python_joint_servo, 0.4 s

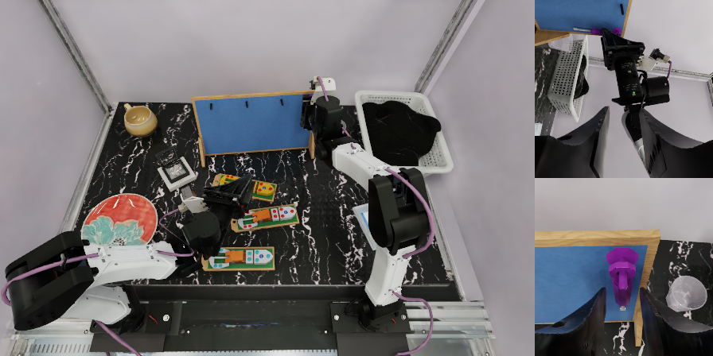R joints 16 111 78 18 10 2, 561 -171 200, 97 10 -24, 10 -99 1, 31. L joints -59 81 28 51 -44 -101, 282 13 233, 96 -27 -1, 5 17 98, 29. Camera -124 -21 889, 54 -2 -84, 0 -100 2
right.servo_j([0.284, 1.937, 1.363, 0.320, 0.180, 0.036])
right.gripper.move(0.031)
left.servo_j([-1.027, 1.411, 0.496, 0.898, -0.761, -1.763])
left.gripper.move(0.029)

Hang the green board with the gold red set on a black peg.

right.servo_j([0.284, 1.941, 1.366, 0.333, 0.178, 0.040])
